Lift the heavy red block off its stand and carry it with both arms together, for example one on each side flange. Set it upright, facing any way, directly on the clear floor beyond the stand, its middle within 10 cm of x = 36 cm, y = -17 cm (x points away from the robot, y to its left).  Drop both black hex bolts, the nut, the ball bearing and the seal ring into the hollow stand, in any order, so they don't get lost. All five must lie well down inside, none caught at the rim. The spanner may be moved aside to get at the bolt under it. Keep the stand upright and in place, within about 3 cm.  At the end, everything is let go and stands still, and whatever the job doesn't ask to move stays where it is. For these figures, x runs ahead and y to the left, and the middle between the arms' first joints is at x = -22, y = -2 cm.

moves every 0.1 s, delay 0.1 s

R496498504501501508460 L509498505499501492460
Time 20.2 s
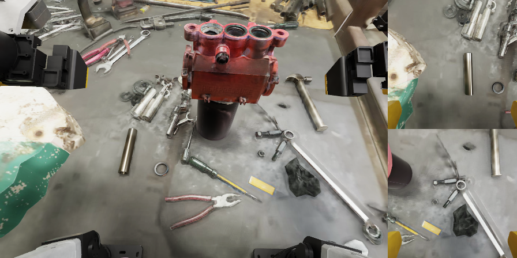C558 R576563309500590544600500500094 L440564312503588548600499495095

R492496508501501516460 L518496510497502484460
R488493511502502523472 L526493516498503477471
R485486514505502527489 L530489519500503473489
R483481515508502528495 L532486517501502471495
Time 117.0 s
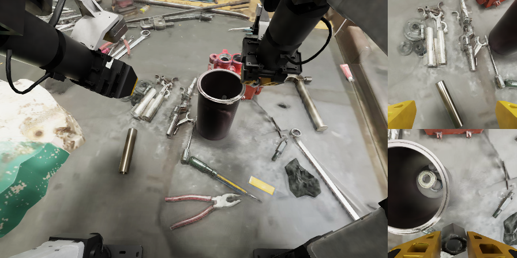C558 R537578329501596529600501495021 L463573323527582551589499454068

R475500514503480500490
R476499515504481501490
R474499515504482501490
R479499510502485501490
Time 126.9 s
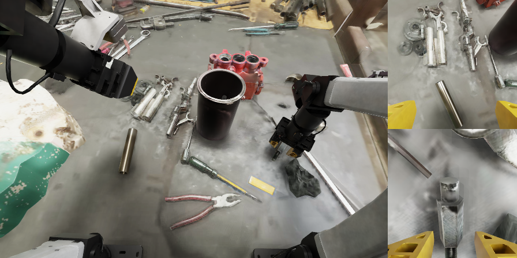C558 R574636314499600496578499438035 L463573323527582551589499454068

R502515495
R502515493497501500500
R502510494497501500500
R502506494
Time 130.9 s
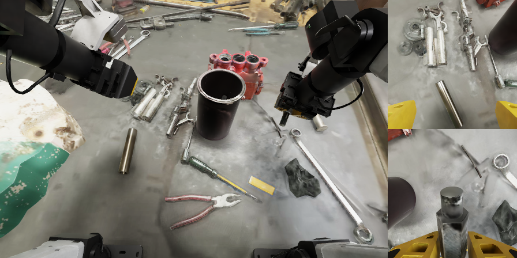C558 R560590323504594534592509463021 L463573323527582551589499454068

R477435511523485491490
R473449511521486491490
R470458514521487492490
R475466512518490493490
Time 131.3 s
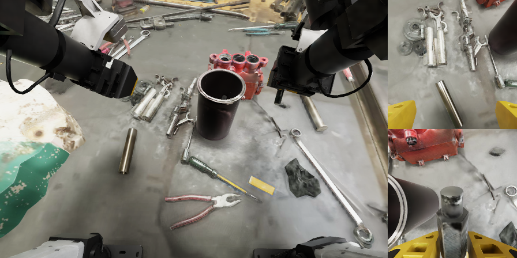C558 R551577327503586551597509479021 L463573323527582551589499454068

R475472512517492494490
R472475513517492494490
R468479515517492494490
R468487514515492493490
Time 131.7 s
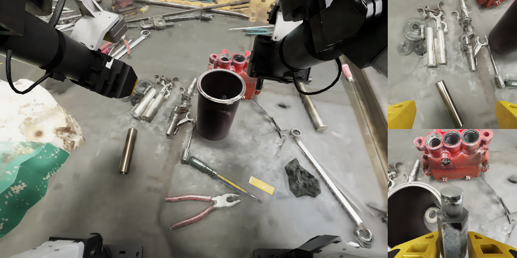C558 R537570333498574567599508493021 L463573323527582551589499454068

R469495515514493492490
R470503514511493490490
R483508508506496491490
R488512506505497492490
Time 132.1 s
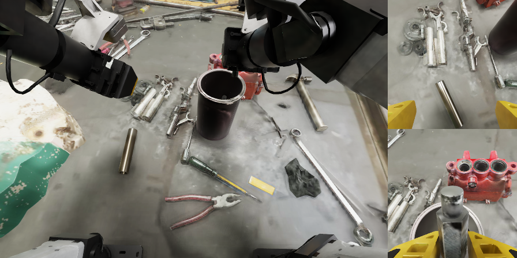C558 R526568338494565576600506503021 L463573323527582551589499454068

R490513506506498493490
R488514506506497494490
R494519503503498494490
R501519501501500494490
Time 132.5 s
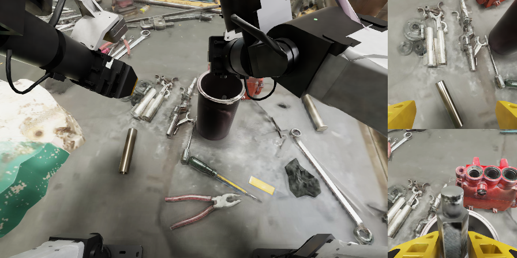C558 R520571341493560580600503507021 L463573323527582551589499454068

R504516499501500495490
R503513499501500496490
R503511499501500497490
R503509499501500497490
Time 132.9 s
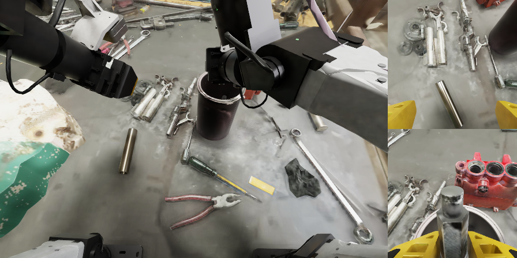C558 R520576341494561579600501507021 L463573323527582551589499454068

R502509499501500497490
R503509499501500497490
R503507499501500497490
R503504498501500497490
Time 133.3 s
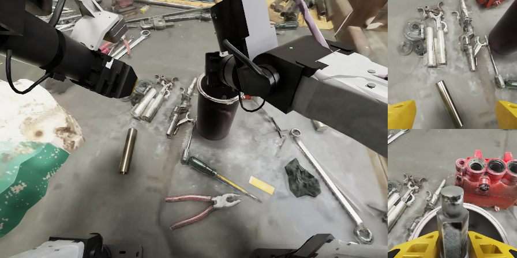C558 R520578341494561579600501507021 L463573323527582551589499454068

R503502499
R502501499
R502501499
R503501499
R503501499
R503501499
R503501499
R503501499
R502501499
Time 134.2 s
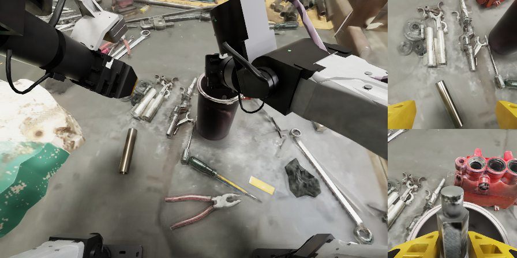C558 R521579341494561579600500507021 L463573323527582551589499454068

R502499499
R501497499
R501497499
R500497499
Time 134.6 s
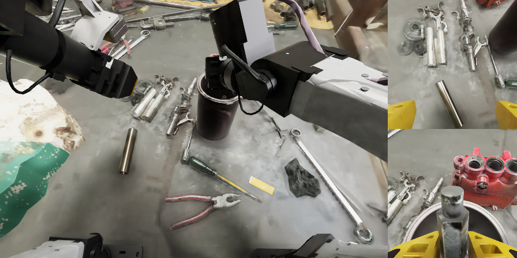C558 R521580341495561579600498507021 L463573323527582551589499454068

R500497499496499500515
R500498498490497499515
R498495500487495499513
R494493504486494502500
R499485498485494502500
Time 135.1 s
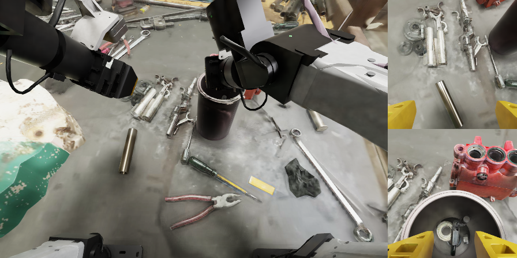C558 R521580339496569572599495510035 L463573323527582551589499454068

R502476491484494502500
R504460482485494503500
R505450479486494504500
R502464487492495505500
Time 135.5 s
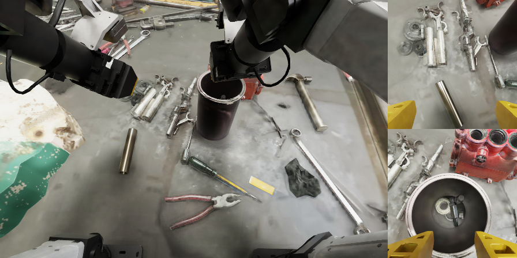C558 R524572333496583555598494516035 L463573323527582551589499454068

R498482499497497505500
R498500501497498503500
R499504501497499502500
R500502501497500502500
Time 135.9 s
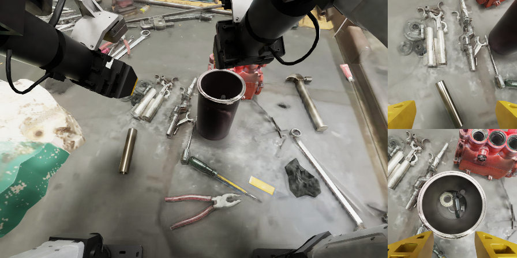C558 R523565331492584553598497520035 L463573323527582551589499454068

R501502501497500502500
R501501501498500502500
hold
hold
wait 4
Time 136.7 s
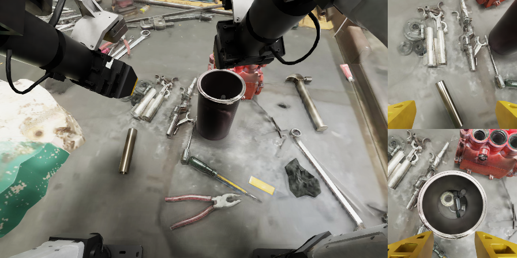C558 R524566331491585553598498520035 L463573323527582551589499454068

hold
hold
hold
hold
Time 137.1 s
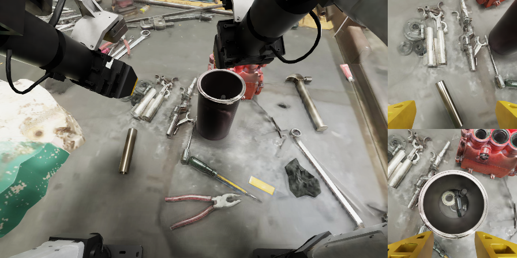C558 R523566331490585552598499520035 L463573323527582551589499454068

hold
hold
hold
hold
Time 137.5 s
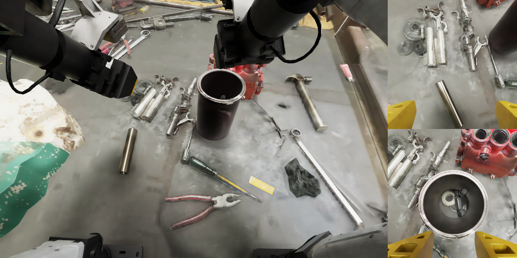C558 R524566331490585552598499520035 L463573323527582551589499454068

hold
hold
hold
hold
